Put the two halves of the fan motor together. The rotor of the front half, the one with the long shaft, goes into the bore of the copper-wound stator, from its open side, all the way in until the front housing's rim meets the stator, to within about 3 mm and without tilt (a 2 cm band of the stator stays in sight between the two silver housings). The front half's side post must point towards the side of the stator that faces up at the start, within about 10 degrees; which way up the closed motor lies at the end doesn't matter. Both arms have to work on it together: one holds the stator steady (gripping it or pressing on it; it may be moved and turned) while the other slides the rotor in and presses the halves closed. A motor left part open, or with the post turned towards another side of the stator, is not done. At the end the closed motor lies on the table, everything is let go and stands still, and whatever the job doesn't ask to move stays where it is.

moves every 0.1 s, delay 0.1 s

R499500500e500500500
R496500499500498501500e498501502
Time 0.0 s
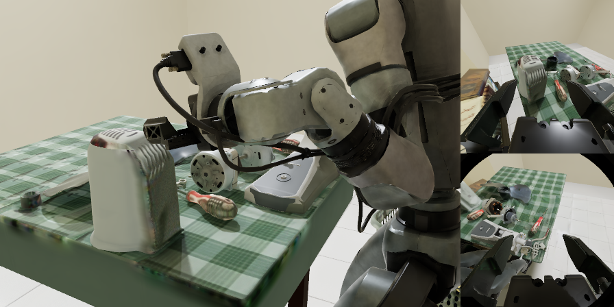C519 R560534494418556515521506598082e613531459 L480536385450530581584496554082e541545360

R491500497500495502500e496503504
R486500496501492503500e493504506
R481500495501490503500e491504508
R476500492501487504500e489505510
R472500490502484504500e487505512
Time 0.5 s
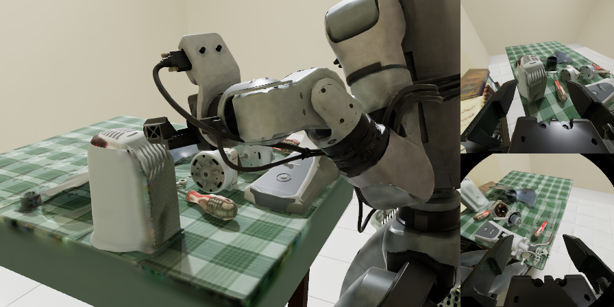C519 R554534493415552507511506599082e610533461 L480536385450530581584496554082e541545360

R469499487503482505500e484506513
R466498484504480505500e482506514
R464497481505478505500e479505515
R462496477505476506500e477504516
R462495473507474506500e475503516
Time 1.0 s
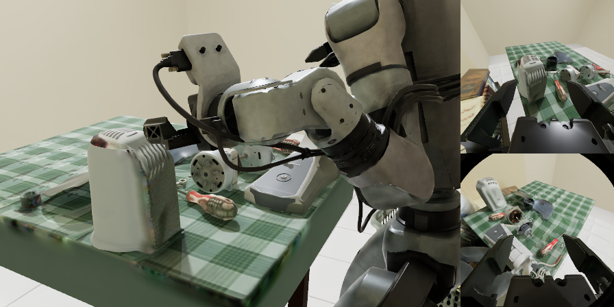C519 R538532485412542480478500598082e601535468 L480536385450530581584496554082e541545360

R462495469508472506500e473501517
R463494465510471506500e471499517
R465494461511470506500e470497517
R468494458512469505500e469494517
R471496456514468505500e467492516
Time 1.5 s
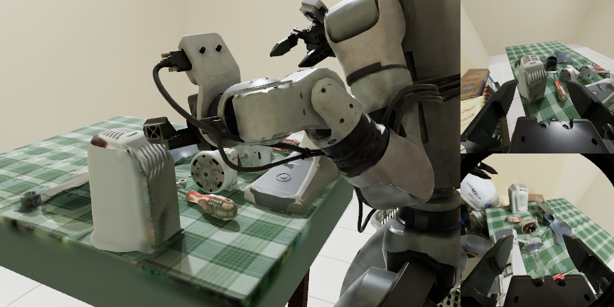C519 R522528469424538447439484577082e588535475 L480536385450530581584496554082e541545360

R475498454515468505500e467490515
R480500454517468505500e467488513
R485502454518467505500e467485512
R490505456520468504500e467482510
R494509459521468503500e468480509
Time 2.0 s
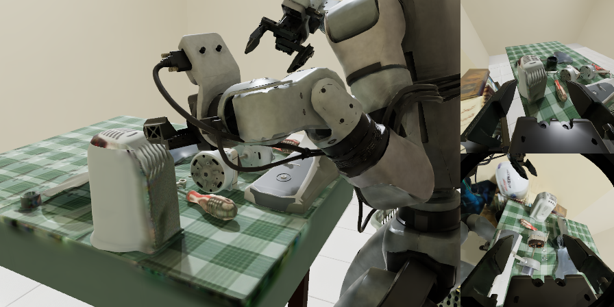C519 R513528449453549427412464533082e574529482 L480536385450530581584496554082e541545360

R498512463522469503500e470478507
R501515469522470503500e472476506
R504518475523471502500e474475504
R506520481524473501500e475474502
R507521488524474501500e477473501
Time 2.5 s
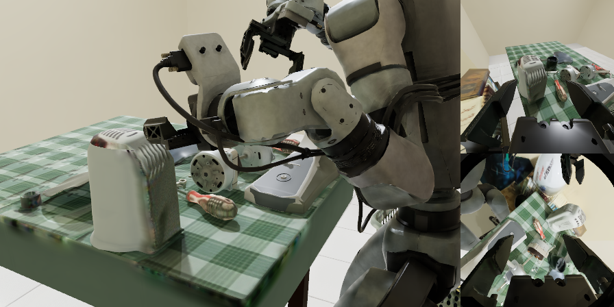C519 R514535436484573433411461478082e561519484 L480536385450530581584496554082e541545360

R507522495524476501500e480473500
R507521502524477500500e482472499
R506519508524479500500e483472497
R506517514523481499500e486473496
R505515518522483499500e488474496
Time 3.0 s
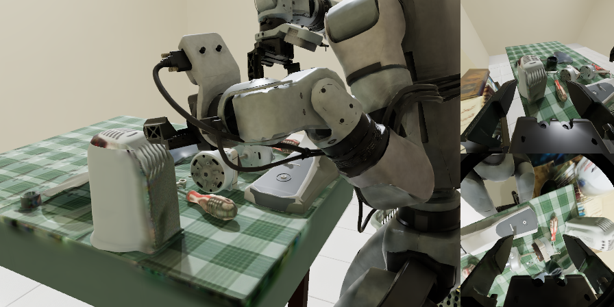C519 R518544437505592461425478437082e553507484 L480536385450530581584496554082e541545360

R503512521522485499500e490474495
R502509524521487499500e491475495
R501507525519489499500e493477495
R501504525518490499500e495479495
R499501525516492499500e496481495
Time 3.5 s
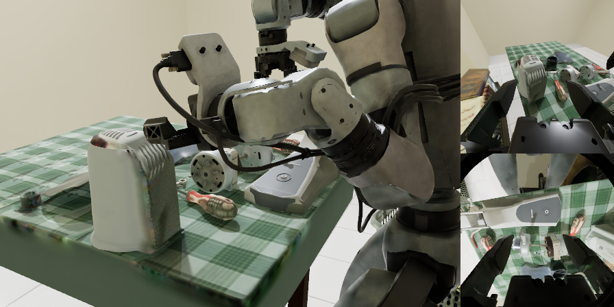C519 R521549447515599492439502421082e549498482 L480536385450530581584496554082e541545360

R498499523514493500500e497483495
R497497520512495500500e498485496
R497496517510496501500e498487496
R496495513507497501500e499490497
R496495508505498502500e499493498
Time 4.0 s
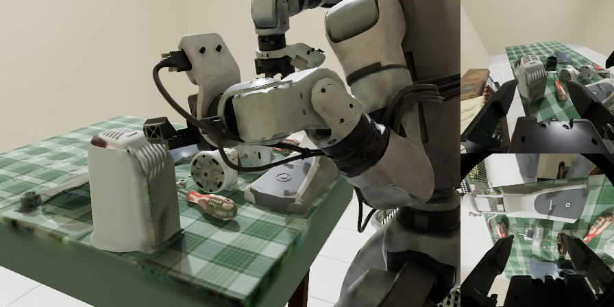C519 R522550455518598508446517418082e548492481 L480536385450530581584496554082e541545360

R494495504503499502500e499495498
R494495502502499503500
R494494501501499503500
R494494500501499503500
R494494500501499503500
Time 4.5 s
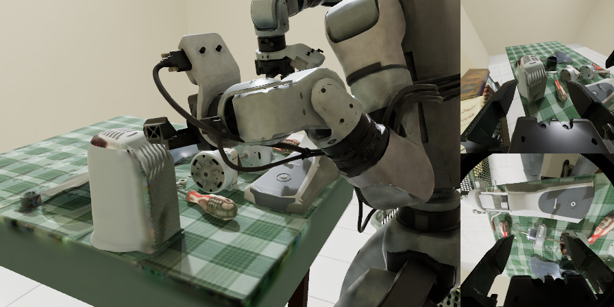C519 R522550457518598510447518418082e548492481 L480536385450530581584496554082e541545360

R495496500
R496497500
R498498500
hold
hold
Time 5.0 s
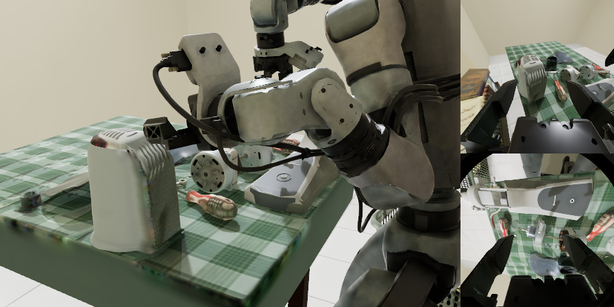C519 R521549457516598511446518417082e548491480 L480536385450530581584496554082e541545360

hold
R499505500500500500480
R498509500499500500480
R498515500499500500473
R499517501499500499483e495497495
R499518501499499499491e494495494
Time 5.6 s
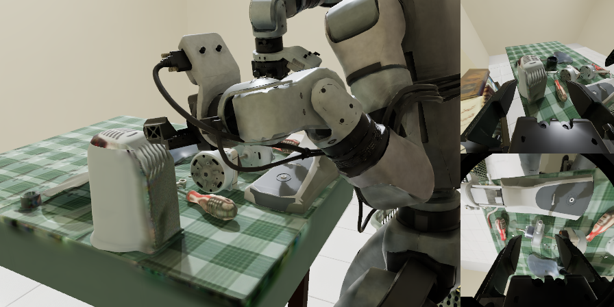C519 R519552456514598510447516417047e547492480 L480536385450530581584496554082e541545360

R500513502
R503515502499501498492
R501516503499501499493
R501519504
R500513503e496500497
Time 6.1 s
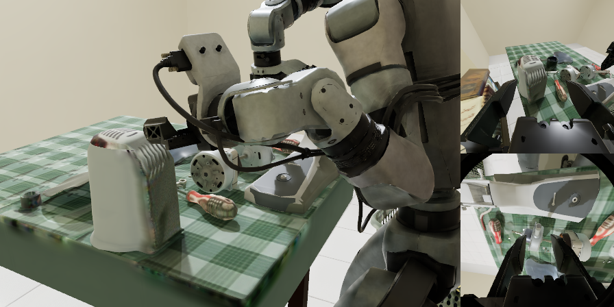C519 R519558457515598509447515416039e546492479 L480536385450530581584496554082e541545360

R501513503500500499495e496499496
R502515504501500499495
R503515504
R502511504
R502509503
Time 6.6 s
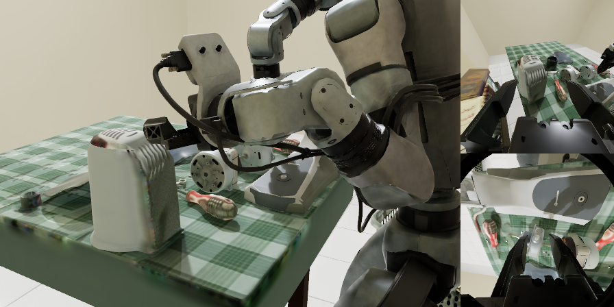C519 R519563458515598509448515416034e544494478 L480536385450530581584496554082e541545360

R502506502500501499465
R502504502500501499465
R502503502500501499481
R502503501500501499490
R502503501500501499490
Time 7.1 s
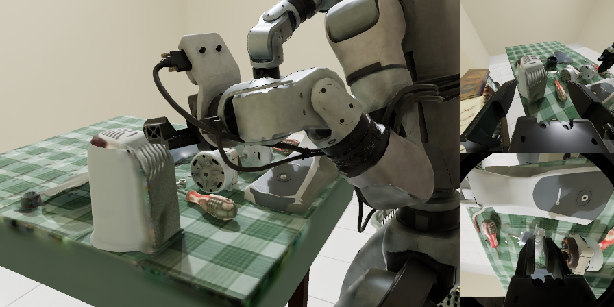C519 R519564458515598509448516416011e544494478 L480536385450530581584496554082e541545360

R502503501500501499490
R503501502
R504499503
R506496506
R508493510
R506493508
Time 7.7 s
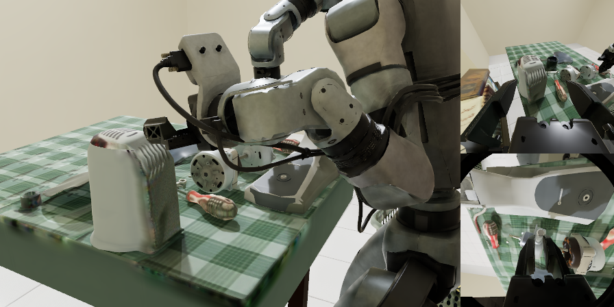C519 R521564460516598508447516417011e545493479 L480536385450530581584496554082e541545360

R502489506
R499486506
R498483508
R497482505
R496481503
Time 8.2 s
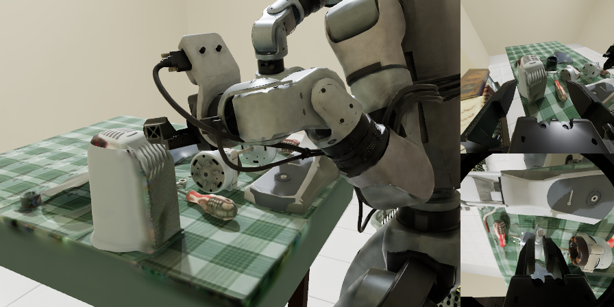C519 R522560463517598509448517416011e548491481 L480536385450530581584496554082e541545360

R495486502
R496491500
R496494499
R497494499
R497494499
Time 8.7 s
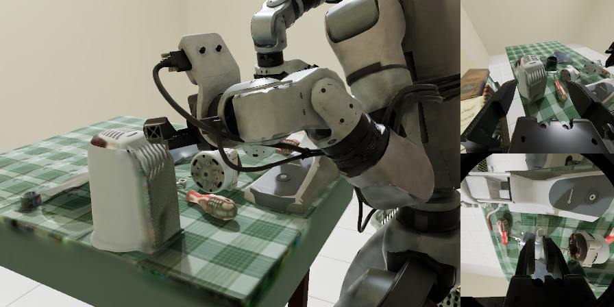C519 R522558464517598509448516416011e549490481 L480536385450530581584496554082e541545360

R496494499
R497496499
R498497500
hold
hold
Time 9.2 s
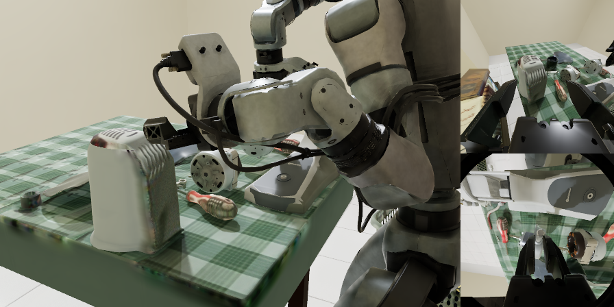C519 R521557464516598509448516416011e549489481 L480536385450530581584496554082e541545360

hold
hold
R499499500499503499490 L500499502499501500500
R497498499498507498490 L501498504499502500500
R494497498497513497490 L501496509498505500500
R493496497496516496490 L502495512497507500500e500490487
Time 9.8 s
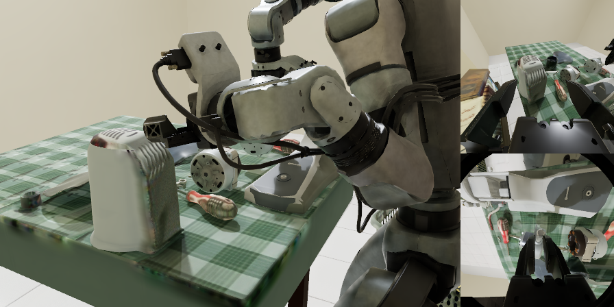C519 R520556463518598506442516420011e548489480 L480536386451531581585497553082e540544359

R492496498495519495490 L502495515497508500500e500488485
R492496499494519495490 L504496516498508500500
R492496499493520496490e494499494 L503495517499508500500
R492496499493519496490e495497494 L503496516498508500500
R493497500493520496490 L503497516497507499500
